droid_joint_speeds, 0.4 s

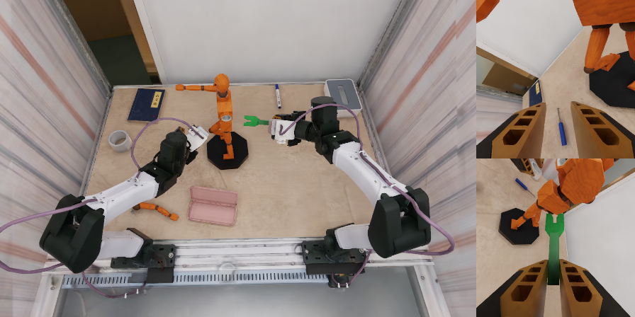R joints 15 75 54 -10 -31 -73, 354 -123 238, 57 68 -45, 67 -8 73, 14. L joints -31 73 35 13 -23 32, 357 164 178, 91 -11 -40, -35 -70 -62, 34. Camera -171 4 939, 50 -1 -87, -2 -100 0

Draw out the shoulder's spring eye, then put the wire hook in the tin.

[0.03, -0.27, -0.41, 0.59, 0.08, -0.23, 1.00, 0.21, 0.03, 0.43, -0.87, 0.18, -0.26, 0.64]
